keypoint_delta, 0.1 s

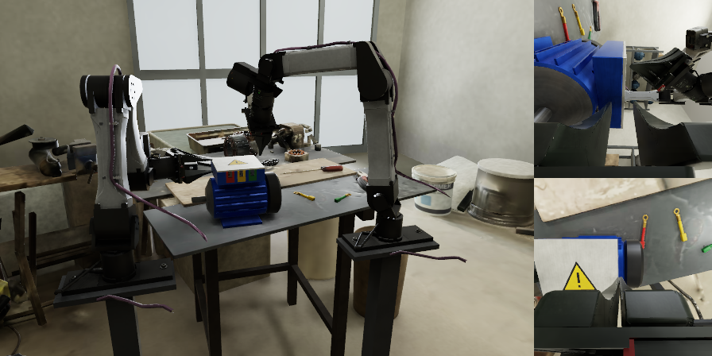R -21 290 1099, -13 85 51, 96 -1 26, 0. L -164 324 1056, 86 2 52, -1 -100 4, 30. Camera 484, 0 32 95, 100 0 0

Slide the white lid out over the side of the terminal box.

R501514501508503497508502497 L499498502501502499501493501
